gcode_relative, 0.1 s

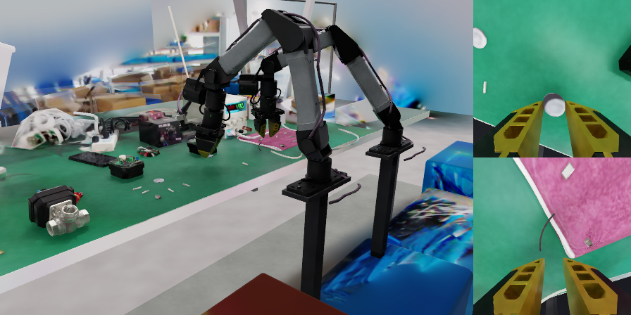R 340 27 57, 4 -2 -100, -47 -88 0, 25. L 336 318 54, 15 10 -98, 48 -88 -2, 31. Camera -520 1098 407, 65 -69 -30, -73 -68 0

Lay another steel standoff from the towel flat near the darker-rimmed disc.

T1 G91 G1 X5.1 Y-12.3 Z-0.5 A0.0 B0.2 C-1.6 S25.5
T2 G91 G1 X1.8 Y-13.2 Z-0.9 A0.0 B-0.4 C0.1 S25.6
